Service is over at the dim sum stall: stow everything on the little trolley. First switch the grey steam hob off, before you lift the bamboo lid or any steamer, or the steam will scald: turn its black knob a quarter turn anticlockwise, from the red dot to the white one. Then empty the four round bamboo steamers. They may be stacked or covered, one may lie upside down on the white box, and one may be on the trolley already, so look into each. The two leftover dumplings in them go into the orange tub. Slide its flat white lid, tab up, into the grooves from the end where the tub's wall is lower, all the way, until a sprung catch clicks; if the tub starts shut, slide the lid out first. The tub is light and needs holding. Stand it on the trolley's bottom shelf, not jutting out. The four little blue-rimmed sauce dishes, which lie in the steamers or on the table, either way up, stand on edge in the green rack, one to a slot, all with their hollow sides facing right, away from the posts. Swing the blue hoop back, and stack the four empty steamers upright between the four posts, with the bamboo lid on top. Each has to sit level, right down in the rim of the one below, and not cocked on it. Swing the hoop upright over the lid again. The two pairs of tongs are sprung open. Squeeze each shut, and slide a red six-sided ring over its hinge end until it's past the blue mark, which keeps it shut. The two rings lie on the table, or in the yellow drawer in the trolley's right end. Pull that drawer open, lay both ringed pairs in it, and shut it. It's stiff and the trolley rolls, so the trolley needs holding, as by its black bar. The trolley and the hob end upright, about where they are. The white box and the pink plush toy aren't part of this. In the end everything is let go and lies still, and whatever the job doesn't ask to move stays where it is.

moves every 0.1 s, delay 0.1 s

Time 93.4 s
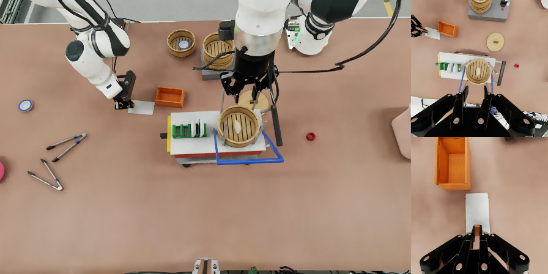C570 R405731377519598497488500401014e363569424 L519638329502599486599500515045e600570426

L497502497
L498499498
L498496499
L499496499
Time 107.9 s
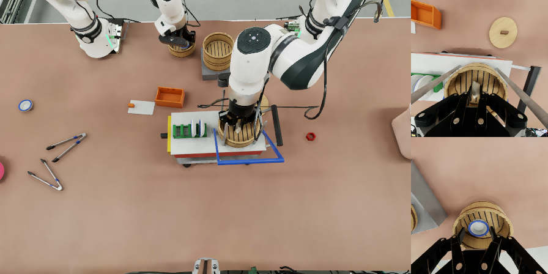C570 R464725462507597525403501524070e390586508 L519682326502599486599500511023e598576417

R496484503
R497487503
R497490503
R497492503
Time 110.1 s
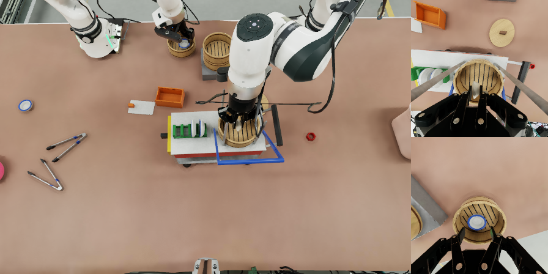C570 R463721464508597523409498541070e385582506 L518671325502599485599499512023e598575418

R503509500500507498500 L502456508
R504510499500506498500 L501455508503502501490
R504511498499505498500 L501453508503502502490
R505511497499504498500 L500459508503503502490
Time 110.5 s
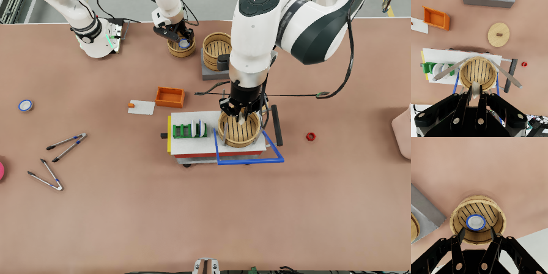C570 R463722465510597523411498546070e385582506 L519658324504599484599499513023e599573421

R505512496499503498500 L500457508503503502490
R505513495499503498500 L500455508503503502490
R505511494499502498500 L499464509503503502490
R506512494 L498466514503504502490
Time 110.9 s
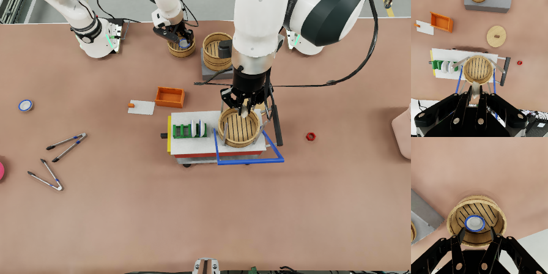C570 R463724466510597523412498548070e385582506 L519646324504599484599499514023e600572423

R506513494 L498469520504504502490
R507515494 L497476529504505502490
R508516493 L497481537504506502490
R508514492498499497500 L497491545503508502490
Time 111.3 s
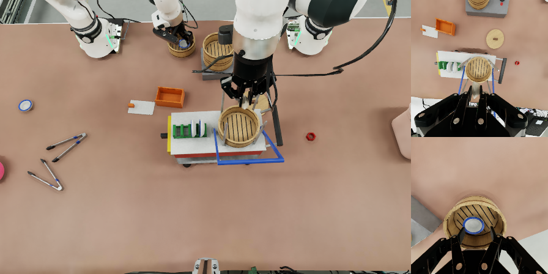C570 R462726466510597524413497550070e387583506 L518638327503599484599499512023e600570425

R510511492498499497500 L498499551503509501490
R511508493498499497500 L499508555503509501490
R511507494498499497500 L498512555502509501490
R510507494499499497500 L494517551502509502490
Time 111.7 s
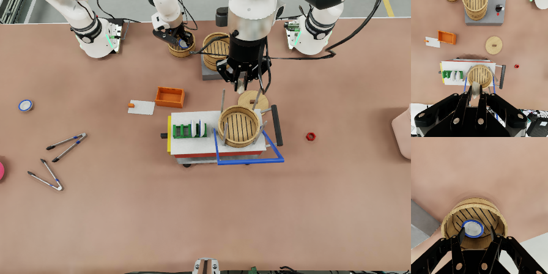C570 R462727466510597524413497550070e388584507 L516637339502599486600499506023e602568431

R510507494499499497500 L491521548501509502490
R509506494 L486525542501509502490
R506505495 L483528538501508502490
R503503496 L480530532501508502490
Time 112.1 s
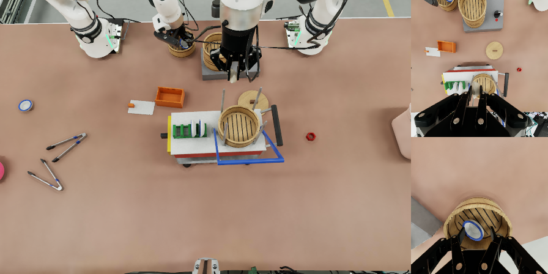C570 R464729465512596523413499549070e389586508 L512643351501599487600498499023e603566437

R501501498 L478531528501507502490
L475533523501506502490
R499499502 L473534520501506502490
R499498503 L471536517501506502490
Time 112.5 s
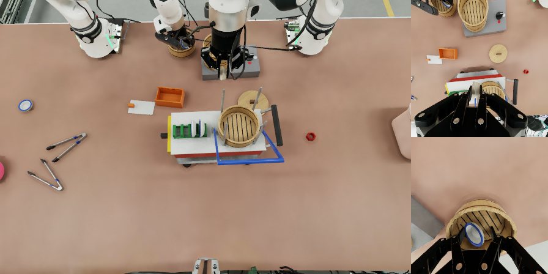C570 R464730463512597522413500549070e390588510 L505651359500599487600499492023e602566437

R499498503 L471538515500505501490
R499498503 L472538515500505501490
R499498503 L472538516499505501490
R499498503 L472537516499506501490
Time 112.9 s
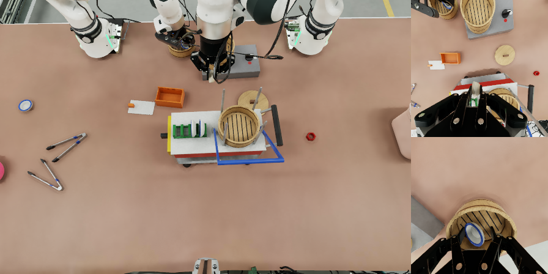C570 R464730463512597522413500549070e390588510 L496662363498599488599500487023e598568433

R499498503 L473536516499506500490
R499498503 L473536517499505500490
R499498503 L473535517499505500490
R499498503 L471535516499505501490
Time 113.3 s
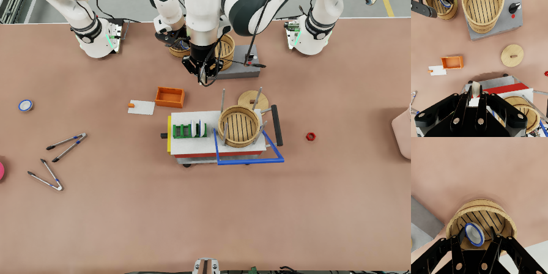C570 R464730463512597522413500549070e390588510 L489673368498599488598500481023e593571428

R499498503 L470534516499505501490
R499498502 L468533514499505501490
R499498501 L466532513500505500490
L464531512500505500490
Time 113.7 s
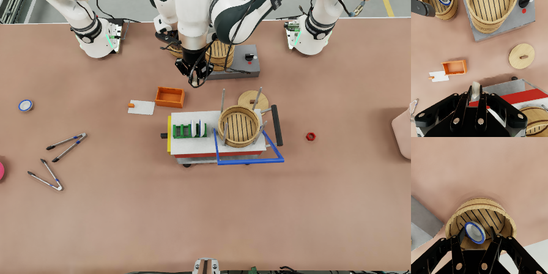C570 R464729464512597523413500549070e390588510 L481683374497599487597500476023e588576424

R498499498 L463531511500505500490
R498500498 L461531510500505501490
R497501498 L461531509499505501490
R498501498 L461531508499505501490
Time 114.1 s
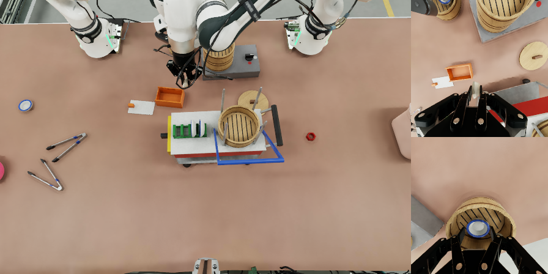C570 R465729464513596523413500549070e390587509 L471692379497599488596500471023e580582420

R499501499 L460530508499504501490
L459529508499504500490
L461527507499504500490
L470521504499503500490
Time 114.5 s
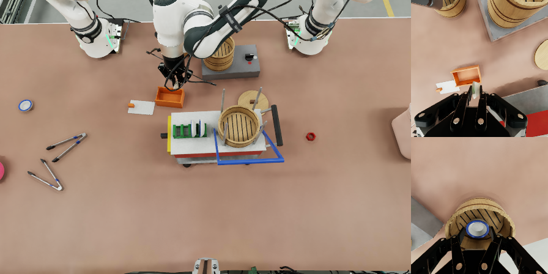C570 R464729464512596523413499549070e390587509 L461701382495599488594500467023e573590417

L475518503499503500490
L479514502
L481512501499502499490
L483510502499502499490
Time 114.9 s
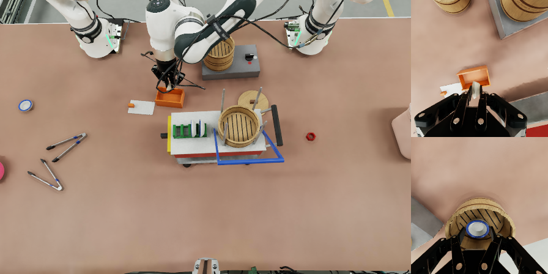C570 R464729464513596523413500549070e390587509 L453707384494599488594501465023e567597416

L487508502499502498490
L490507501498502498490
L491507501498503498490
L491506501498503499490
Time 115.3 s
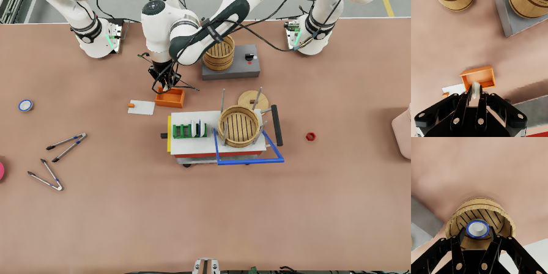C570 R464729464513596523413500549070e390587509 L450709385494599489593501464023e564601416

L492506501499503499490
L492507501499502499490
L493505500499502499490
L495504500498502498490
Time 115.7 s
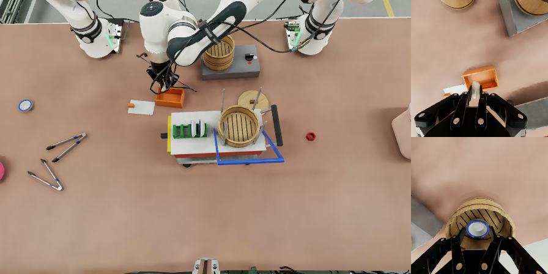C570 R464729464513597523413500549070e390587510 L447711386494599489593502464023e562603416

L497502500498502498490
L498501500498502498490
L499500500498502499490
L500500499498502499490
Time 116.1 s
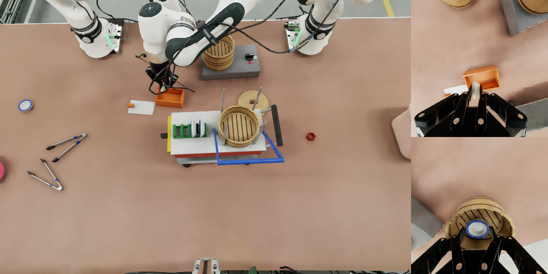C570 R464729464513597523413500549070e390587510 L446712386494599488593501464023e561604417

hold
hold
hold
hold
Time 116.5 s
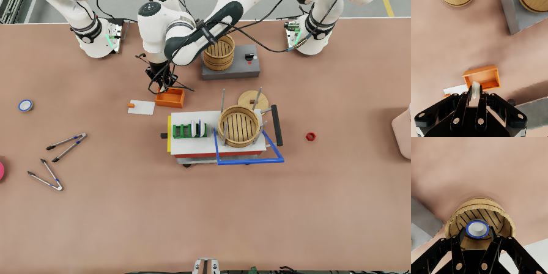C570 R464729464512597523413500549070e390587510 L446712386494599487593500463023e561604417

hold
hold
hold
hold
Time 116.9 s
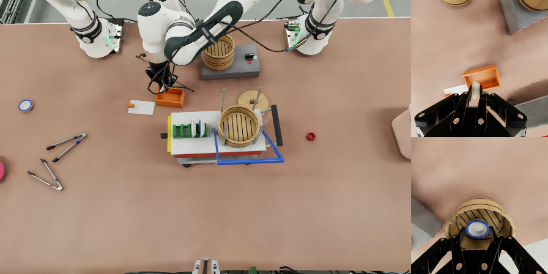C570 R464729464512597523413500549070e390587510 L446712385495599487592500462023e561604417

hold
R500500499499500500460
R500500499499500500460
R500500500500500500460
R499500500500500501460
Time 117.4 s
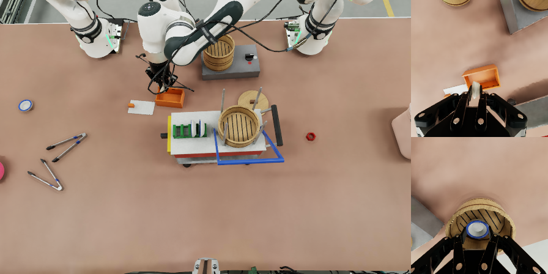C570 R464729464513597523413500549060e390587510 L446712385495599487592500462023e561604417

R499500500500500501460
R499500500500500501460
hold
hold
hold
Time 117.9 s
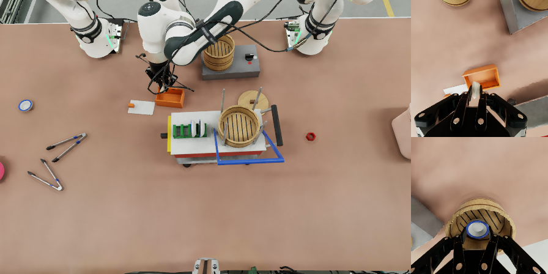C570 R464729464512597523413500549060e390587510 L446712385495599487592500462023e561604417

hold
hold
hold
R500490501 L501508499501501499490
R500481501 L500514497
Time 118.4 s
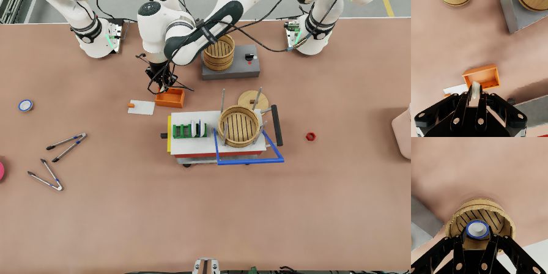C570 R464729464512597522412500548060e389587510 L446712385495599487592500462023e561604417

R501466502 L499521497
R501456504 L497527496501502500490
R499458507502501498490 L496528497
R497458506503501498490 L493528497
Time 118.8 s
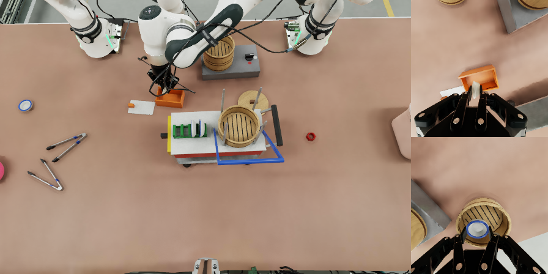C570 R465720462511597520412500548060e384585510 L448715385497599487592498461023e560605417

R496458503502500499490 L491527497
R496459499 L490524496499501503490
R499458494499499498490 L490524496499501503490
R501459489497498498490 L490524496499500503490
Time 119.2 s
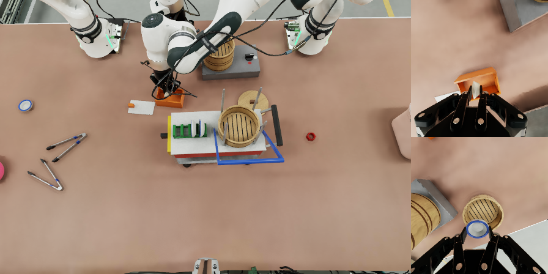C570 R465707461511597519412501547060e375580508 L449721385497599489592498460023e559608416

R502458485495497498490 L490524496
R501470488496498499490 L490519497
R503467486495498498490 L489518497
R505463484493498498490 L489517496
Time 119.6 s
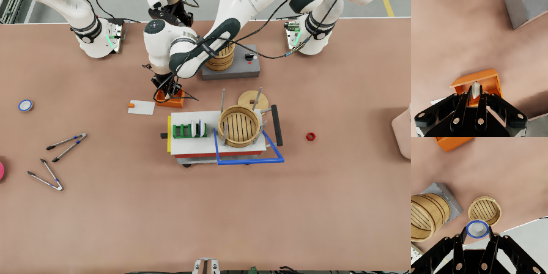C570 R465696458512598518410503544060e369578508 L449726385497599489592499460023e559610415

R507456481491497498490 L488517496498500502490
R507464486492498498490 L488515496498500502490
R508462486492497498490 L488512496498499502490
R507461485492497498490 L488510497498499502490
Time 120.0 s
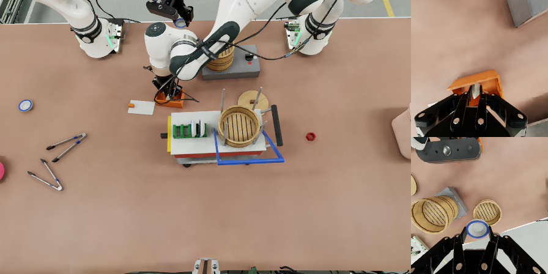C570 R466686452512598513409506541060e366579509 L449729385497599489591498460023e558612415

R507455482492497498490 L488508497498499503490
R506463487494498497490 L488507497498499502490
R506462486494497497490 L489507497498499502490
R506461485493496498490 L490507498
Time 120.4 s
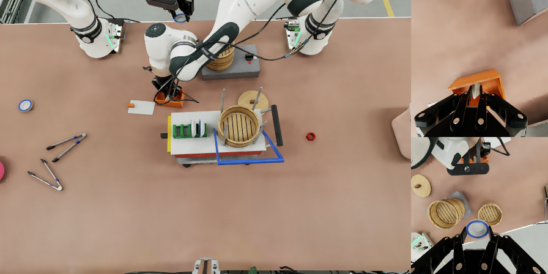C570 R467676447513599508408509538060e365580511 L449729384496599489591499459023e558613415

R506456482492495498490 L492506499
R506464487493495498490 L495504499
R507462485493494497490e497504505 L498501499
R506461482492493497490e498504505
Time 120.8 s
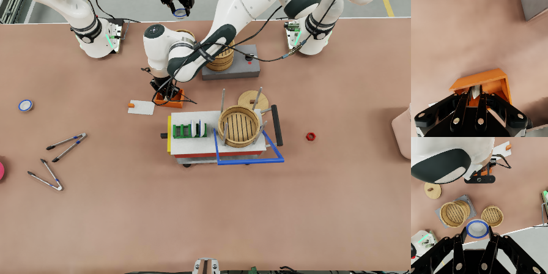C570 R468665442513599502407512535060e364581512 L446731384495599488592500460023e556615415

R506456479492493497490 L502499499
R506465486494494497490 L503499500
R506464484493493497490 L503499500
R506463481492492497490 L503499500
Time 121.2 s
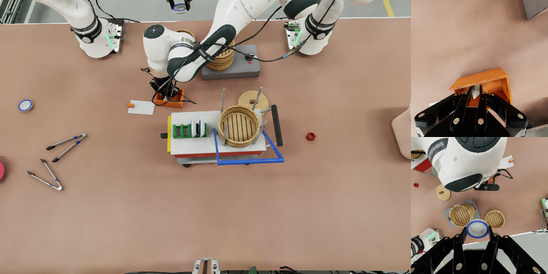C570 R470655437515599497406516531060e363580511 L446731384495599488592500460023e556616415

R506458476491491497490 L503499500
R505466481493492497490 L503499500
R505466478492492497490 L503499500
R505465475490490496490 L503499500
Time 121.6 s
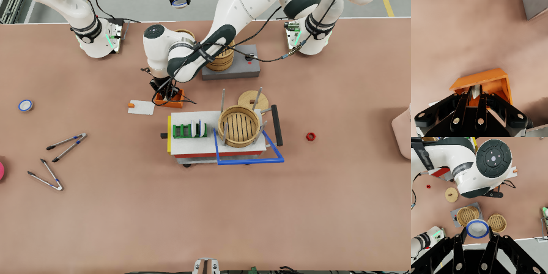C570 R471645431518598491405520524060e363580511 L446731384495599488592500460023e556616415

R505462471489489496490 L503499500
R507461466487488494490 L502499500
R507461463486487493490 L502499500
R506472471488489495490 L502499500
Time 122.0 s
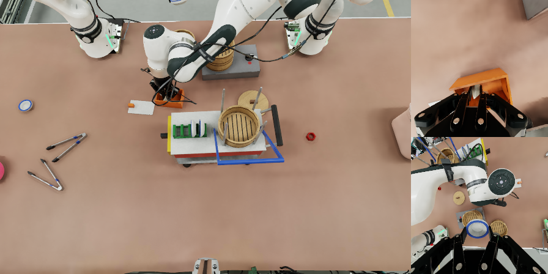C570 R471636423523596484404525513060e363579510 L446731384495599488592500461023e556616415

R505476469488488494490 L502499501
R506479465486486493490 L502499501
R505481458484484491490 L502499501
R502486454484482490490 L502499502
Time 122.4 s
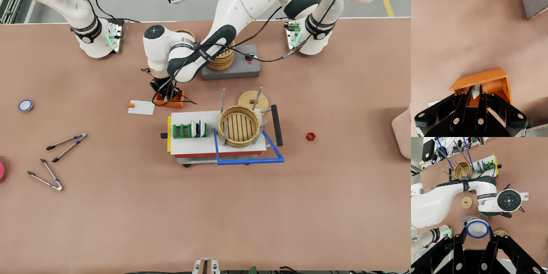C570 R473628413531592476405532499060e363579509 L446731384495599488592500461023e556616415

R501490453486481488490 L502499502
R503493456488480487490 L501499501
R506495459490479485490
R508496459492479485490
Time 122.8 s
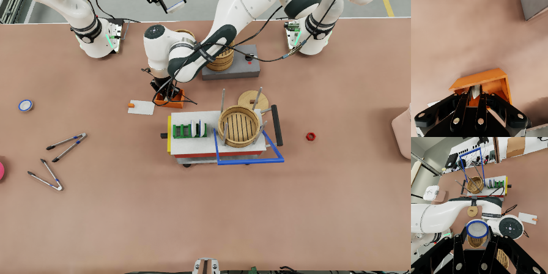C570 R471623398543584467410537477060e361577507 L447731384495599488592499460023e556615415

R509497459493478484490
R510498457494478484490
R510499456495479484490
R510500455495479484490
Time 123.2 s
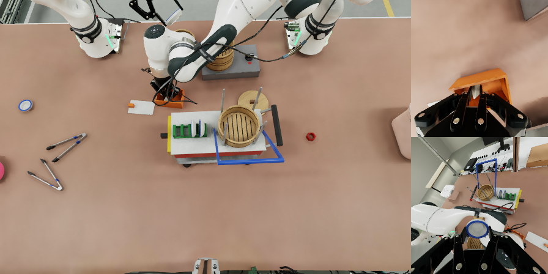C570 R471621385561574471423545455060e356570497 L447731384495599487592499460023e556615415

R510502454495480484490
R511502453494480484490
R513504452492482485490
R515507452492482485490
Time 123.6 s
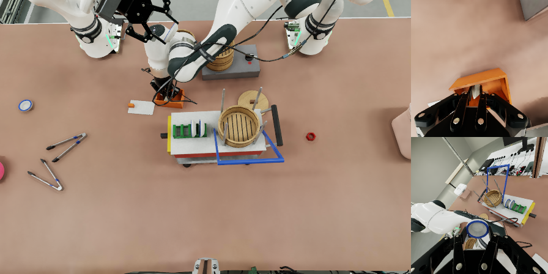C570 R469623373575564481441552438060e353564481 L447731384495599487592499460023e556615415

R516512454491483486490
R516515454490484486490
R516519454489486487490
R516521455489488487490
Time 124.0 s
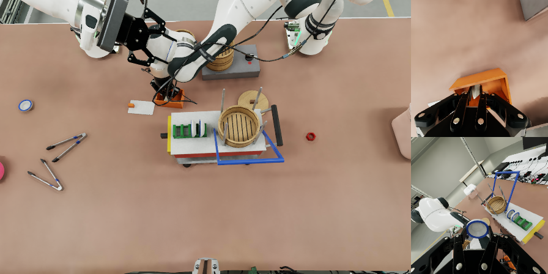C570 R469629361584553491460551424060e357561465 L447731384495599487592499460023e556615415

R516523456489489488490
R515525457488490488490
R514526457488491488490
R513528457488492489490
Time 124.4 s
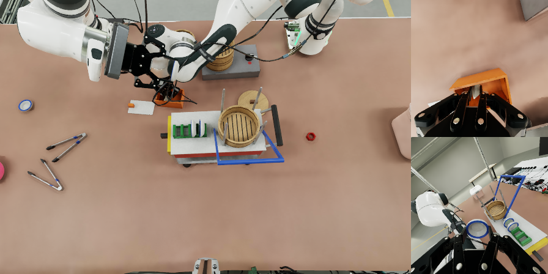C570 R471638352589545498475546415060e363562451 L446731384495599488592499460023e556615415

R512529456488493489490
R512529456488493489490
R512529456488493488490
R511530455488493488490
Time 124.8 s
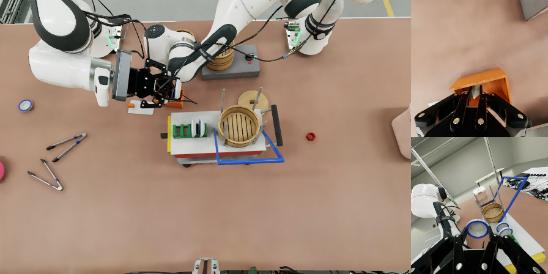C570 R472648343592539504488538408060e369565437 L446731384495599488592499460023e556615415

R511531455487494488490
R511529456488495489490
R511520463491497491490
R511517469493498492490
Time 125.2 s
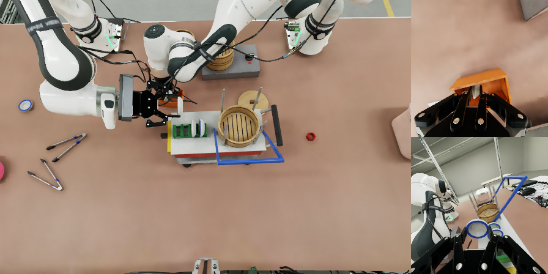C570 R472659335594533509499529404060e374571424 L446731384495599488592499460023e556615415

R510514474494500492490
R509512478494500493490
R508511480495501493490
R507507481496502493490
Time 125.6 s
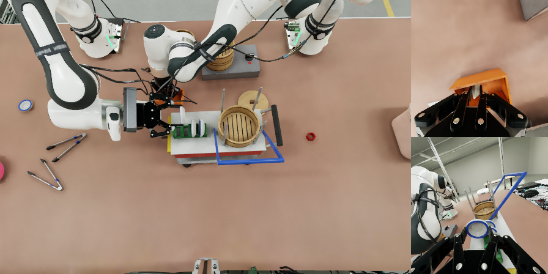C570 R474665331594531511504524403060e376576416 L446731384495599488592499460023e556615415

R507505482497502494490
R506504484497503494490
R506504485497503495490
R506504487498503495490
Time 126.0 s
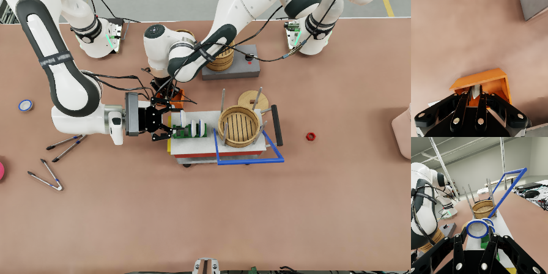C570 R474669330595530512505523403060e377578413 L446731384495599488592500460023e556615415

R506505487498503495490
R506503487498504495490
R507501486498504494490e506507493
R507498486498504494490
